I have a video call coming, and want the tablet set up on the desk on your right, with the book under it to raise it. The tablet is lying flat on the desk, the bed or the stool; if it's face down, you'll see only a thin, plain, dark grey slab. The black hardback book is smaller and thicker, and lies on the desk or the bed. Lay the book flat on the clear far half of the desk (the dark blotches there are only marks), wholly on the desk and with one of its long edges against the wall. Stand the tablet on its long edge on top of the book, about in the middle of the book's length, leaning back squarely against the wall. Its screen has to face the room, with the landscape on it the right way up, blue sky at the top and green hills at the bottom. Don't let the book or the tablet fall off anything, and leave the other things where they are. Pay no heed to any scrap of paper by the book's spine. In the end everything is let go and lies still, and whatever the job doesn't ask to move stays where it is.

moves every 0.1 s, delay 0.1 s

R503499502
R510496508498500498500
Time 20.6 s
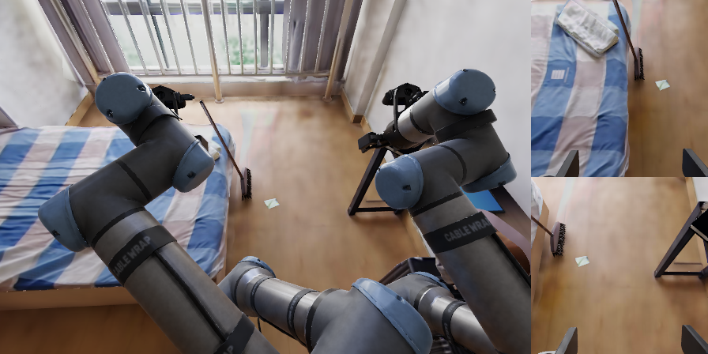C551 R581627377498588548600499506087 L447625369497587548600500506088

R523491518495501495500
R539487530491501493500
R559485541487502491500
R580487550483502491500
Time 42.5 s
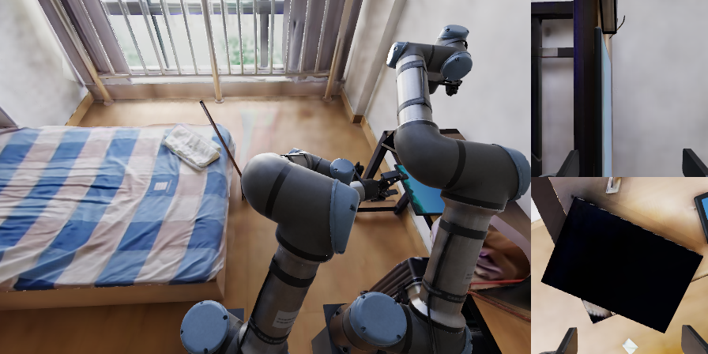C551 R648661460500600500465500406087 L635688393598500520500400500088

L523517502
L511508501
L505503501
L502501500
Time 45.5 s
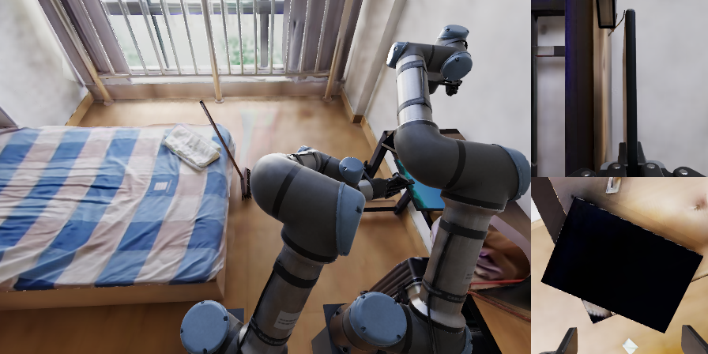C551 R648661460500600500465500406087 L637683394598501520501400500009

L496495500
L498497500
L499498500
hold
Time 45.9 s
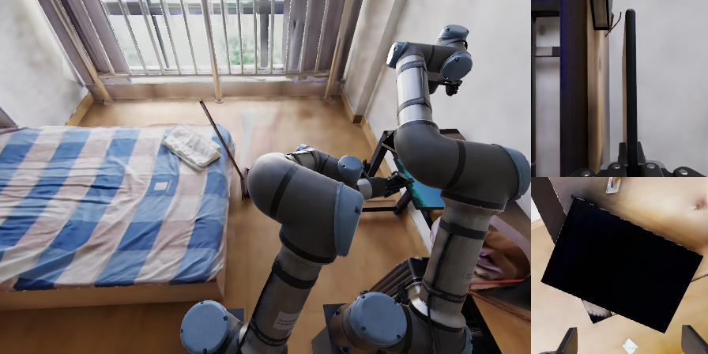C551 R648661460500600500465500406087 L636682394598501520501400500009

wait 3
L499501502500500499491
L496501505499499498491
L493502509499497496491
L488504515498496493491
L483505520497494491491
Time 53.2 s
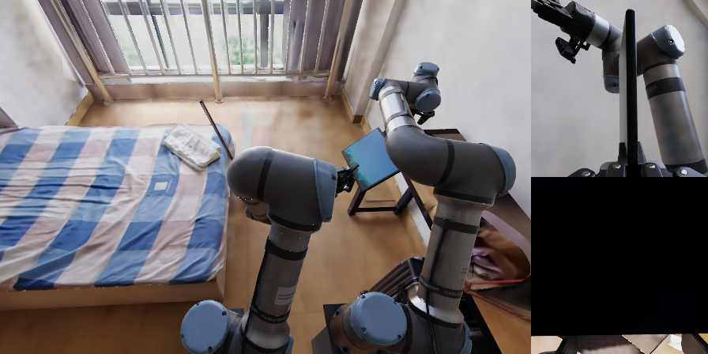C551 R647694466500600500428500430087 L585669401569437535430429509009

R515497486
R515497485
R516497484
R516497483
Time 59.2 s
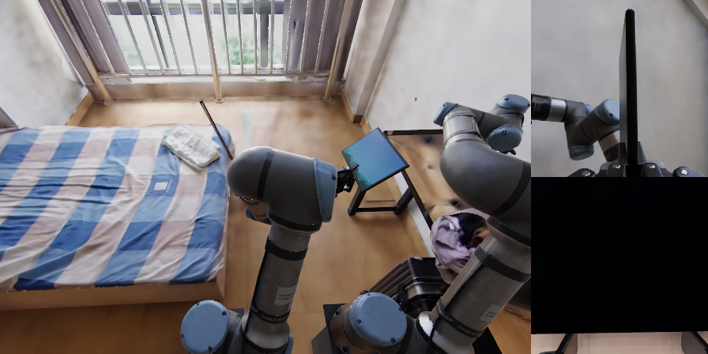C551 R692694415499600500502500400087 L585669401569437535430429509009

R507499499
R507499500
R507499500
R506499500
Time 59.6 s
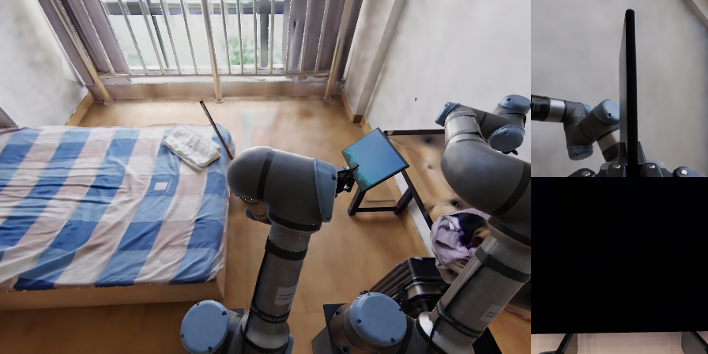C551 R693694414499600499502500400087 L585669401569437535430429509009

R506499500
R506499500
R506499500500499499500
R506499500
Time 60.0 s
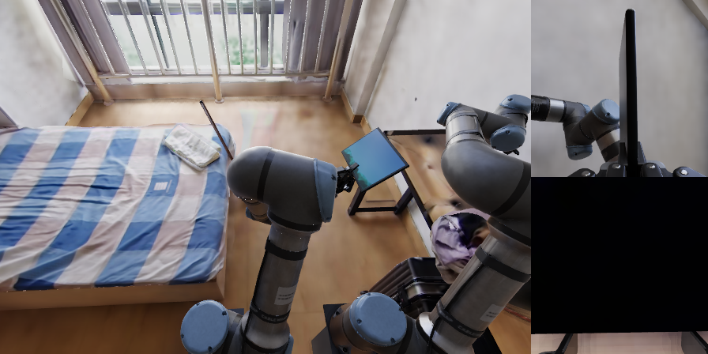C551 R694694414499600500502500400087 L585669401569437535430429509009

R506499499
R506499499
R506499500
R506499500
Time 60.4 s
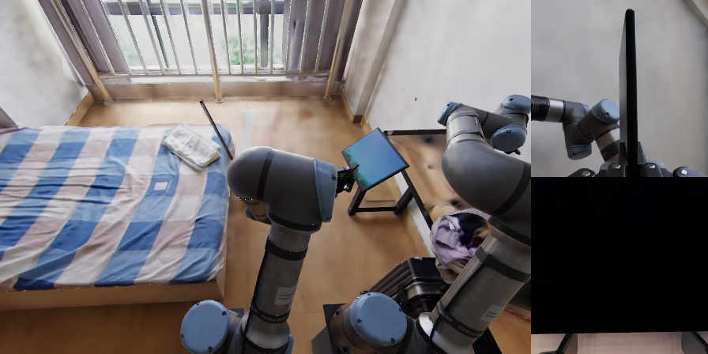C551 R695694414500600499503499400087 L585669401569437535430429509009

R506499500
R505499500
R504499500
R503499500
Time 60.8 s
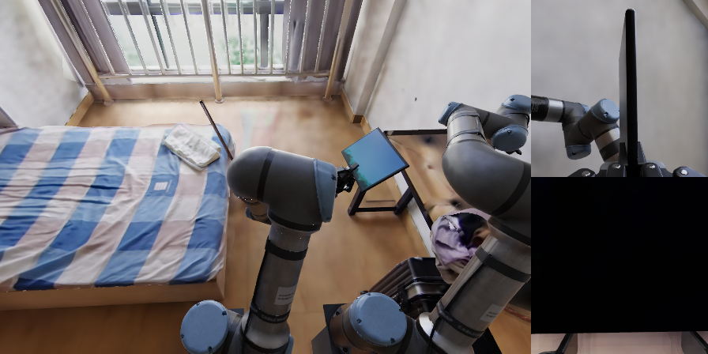C551 R696694414500600499503499400087 L585669401569437535430429509009

R502499500
hold
hold
hold
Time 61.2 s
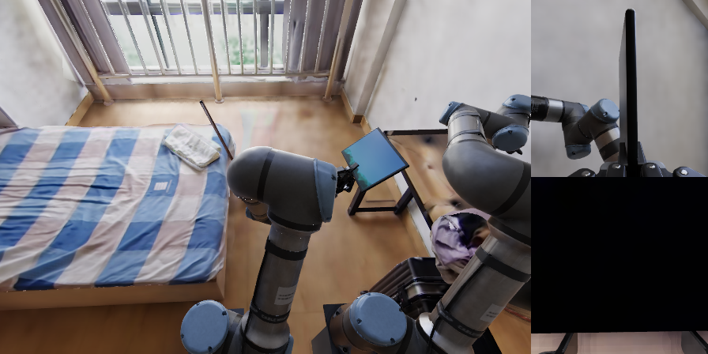C551 R697693414500600499503499400087 L585669401569437535430429509009

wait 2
R498477502500500499500
R492426504500500495500
R484375502501500492500
R484383502501500492500
R482386497501500492500
R486421496501500495500
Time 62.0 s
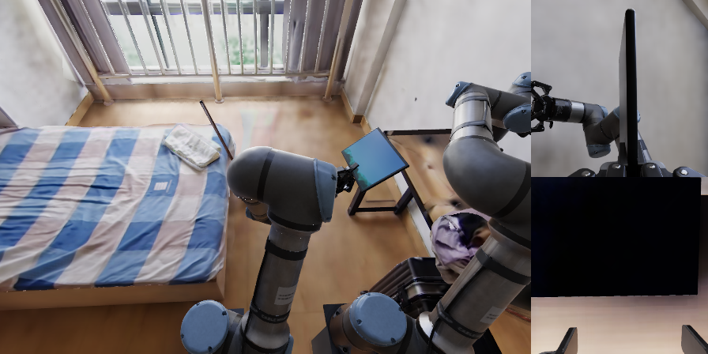C551 R694669415506600500503499400087 L585669401569437535430429509009

R490449497500500497500
R494470498
R496484499
R498492500
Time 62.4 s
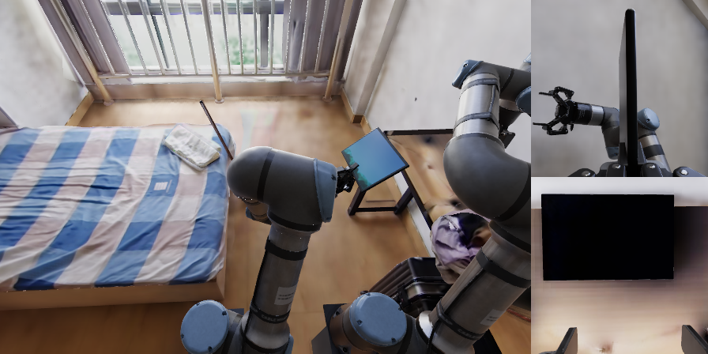C551 R692657414508600499503499400087 L585669401569437535430429509009

R498495500
R498497500
R498497500
R499497500
R499498500
R499498500
R499498500
R499498500
R499498500
R499498500
R499498500
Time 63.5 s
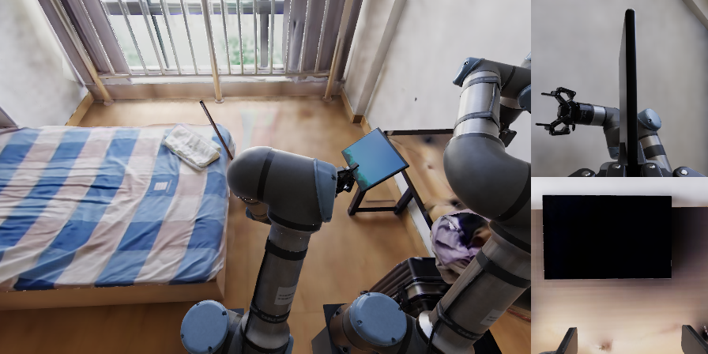C551 R692656414509600499503499400087 L585669401569437535430429509009

hold
hold
hold
hold
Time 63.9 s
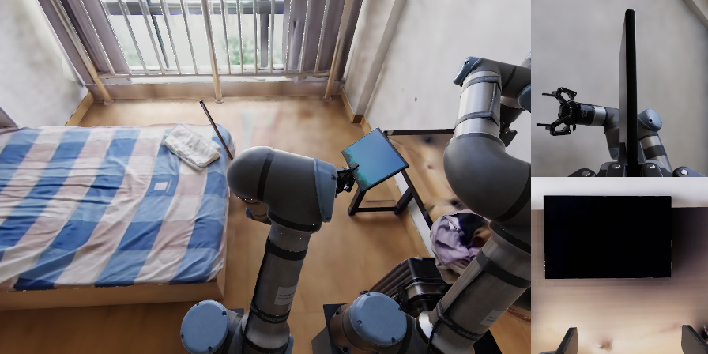C551 R692656414509600500503499400087 L585669401569437535430429509009

hold
R497501501500499500500
R491500500501496502500
R480498500501490505500
R467497499501484509500
R453494498502477513500
R440491497503471516500
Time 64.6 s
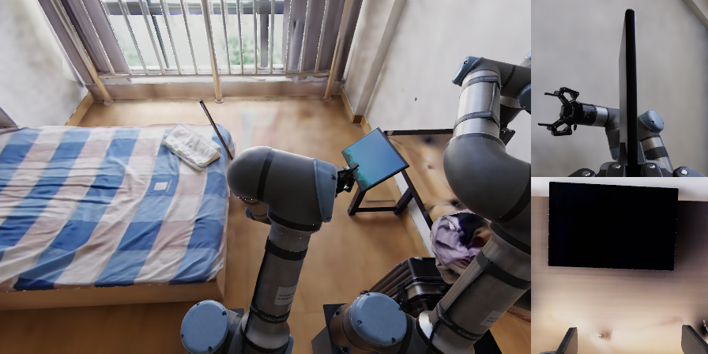C551 R687655414504600501512501401087 L585669401569437535430429509009

R428487495505465519500
R418483494507461521500
R409479492509458523500
R403474490512456525500
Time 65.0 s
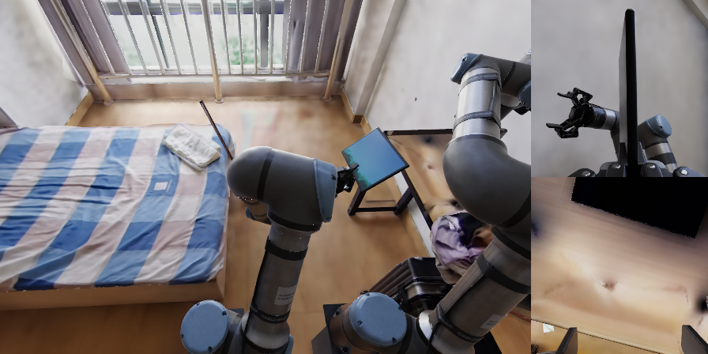C551 R669652413487599504539509409087 L585669401569437535430429509009

R400470488515455525500
R399466486518455526500
R401462485520456526500
R404460484522458525500
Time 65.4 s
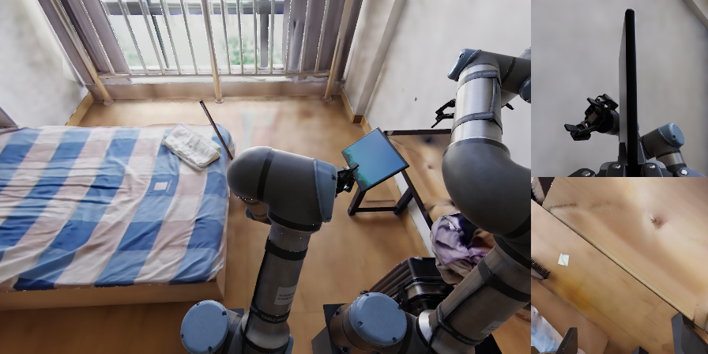C551 R645645411464593507566530431087 L585669401569437535430429509009

R409458483523461524500
R416458484524465522500
R424460484524469521500
R434463486523473518500
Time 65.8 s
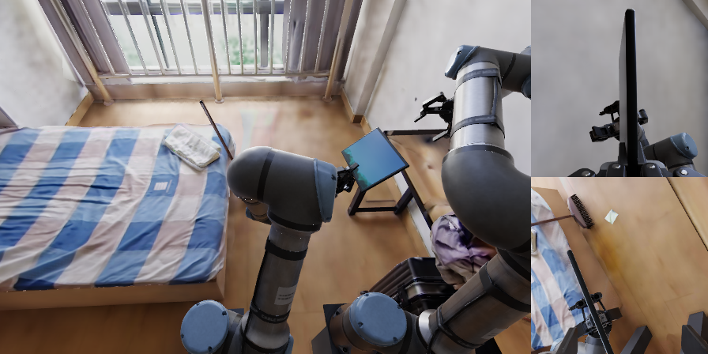C551 R623634407444582509575555462087 L585669401569437535430429509009

R444467487520478516500
R456473490517483513500
R468480492512488509500
R480488495508492506500
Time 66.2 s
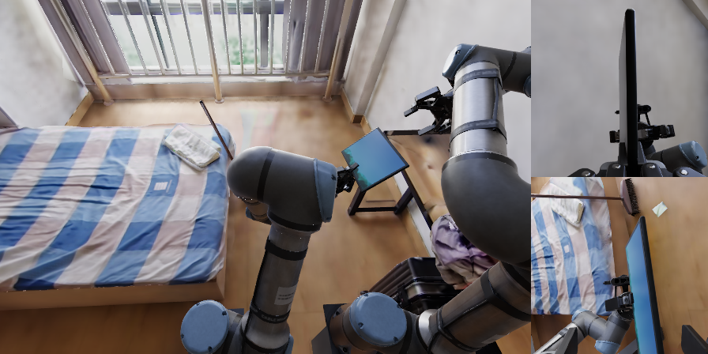C551 R611627404432573511571568485087 L585669401569437535430429509009

R489493497505496503500
R494497499502498502500
R497499499
hold
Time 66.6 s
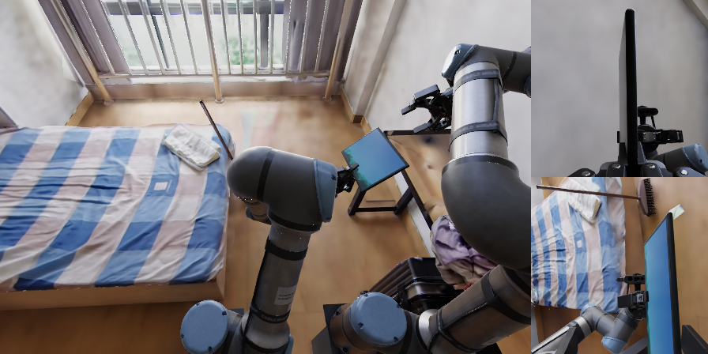C551 R608625403430571511570571491087 L585669401569437535430429509009

hold
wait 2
R499509501
R497530503
R493555505
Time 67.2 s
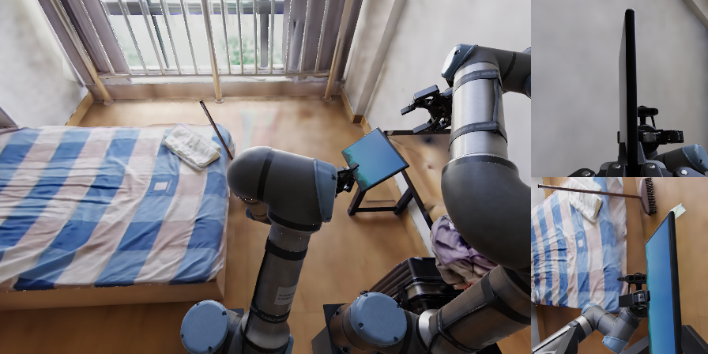C551 R607626403430570511570571490087 L585669401569437535430429509009

R488578504501500501500
R485587500
R485578498
R489556497
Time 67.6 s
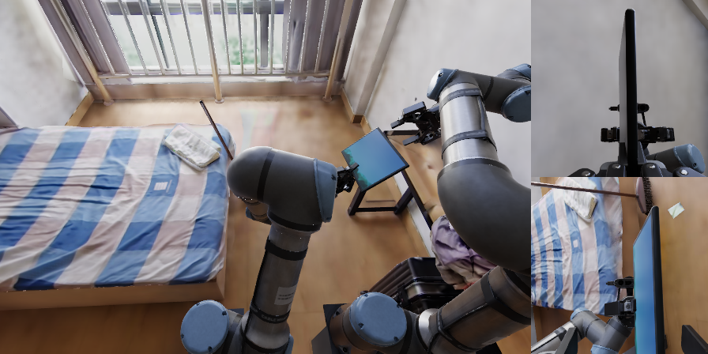C551 R605644404429570511569572491087 L585669401569437535430429509009

R493534497
R496518498
R498508499
R499504500
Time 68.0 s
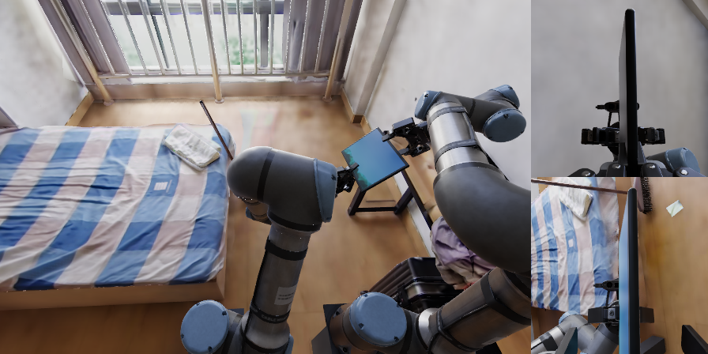C551 R603652403429569511569572491087 L585669401569437535430429509009

hold
hold
hold
hold
R500500500500501500460
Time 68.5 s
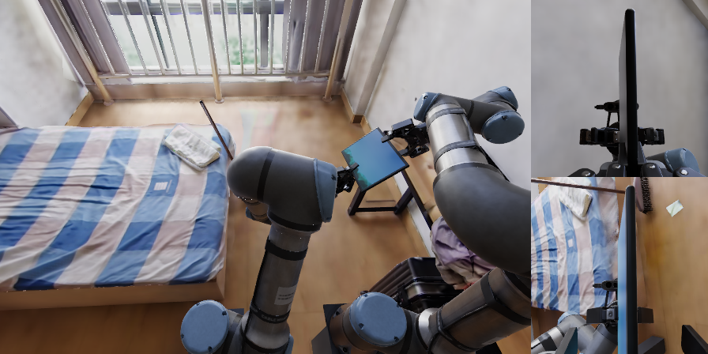C551 R603653403429569511569572491087 L585669401569437535430429509009

R500500500500501500460
R500500500500500500460
hold
R500500500500500500460
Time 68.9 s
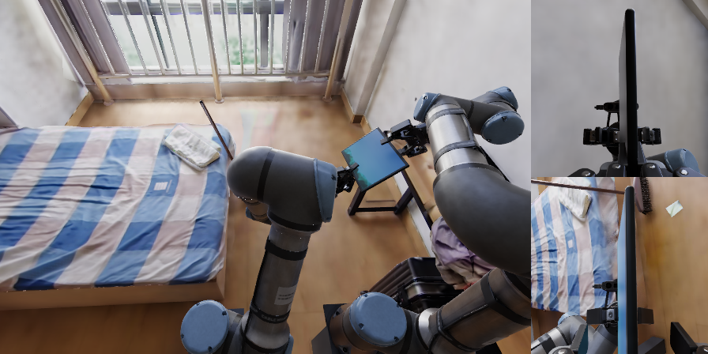C551 R603653403429570512569572491058 L585669401569437535430429509009

R500500500500500500460
R500500500500500500460
R500500500500500500460
R500500500500500500466
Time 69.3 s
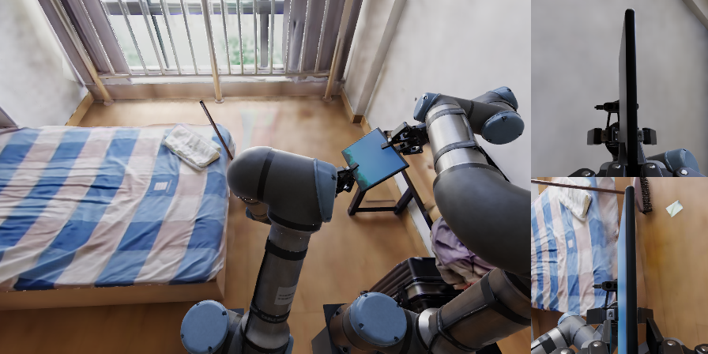C551 R603653403429569512569572491019 L585669401569437535430429509009

R500500500500500500481
R500500500500500500491
R500500500500500500491
R500500500500500500491 L500501500500501500540
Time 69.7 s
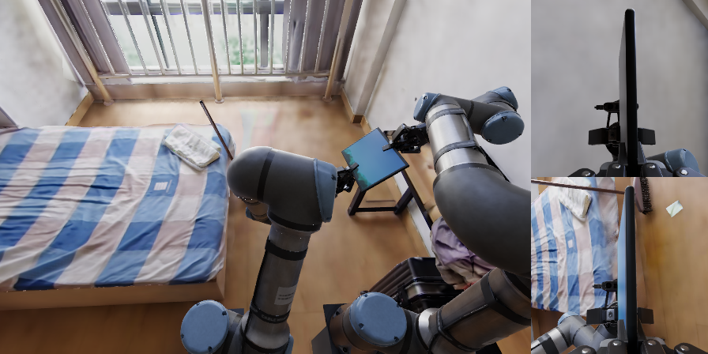C551 R603653403429570512569572491009 L585669401569437535430429509009

L499501500500501500540
L499501500500500500540
L500501500500500500540
L500501500500500501540
